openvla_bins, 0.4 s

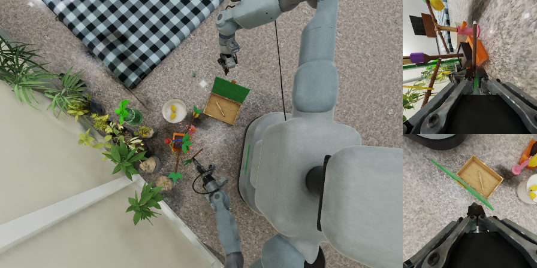R 140 -341 1070, 9 48 87, -94 34 -9, 0. L -47 149 1131, -51 -66 55, 34 43 83, 7. Camera 1251, -1 -6 -100

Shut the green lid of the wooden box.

131 139 151 128 128 128 0 128 128 128 128 128 128 0
